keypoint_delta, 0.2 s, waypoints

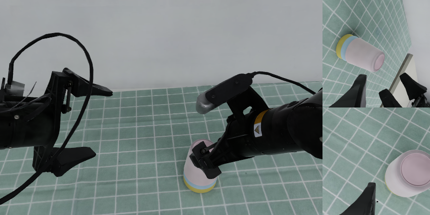R 90 396 276, -31 84 44, 81 0 58, 100. L -116 321 269, 66 57 49, 33 -81 49, 100. Camera 575, -2 74 68, 100 3 0

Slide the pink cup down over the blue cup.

R502494499494498499501499504 L500500500501496502499504498
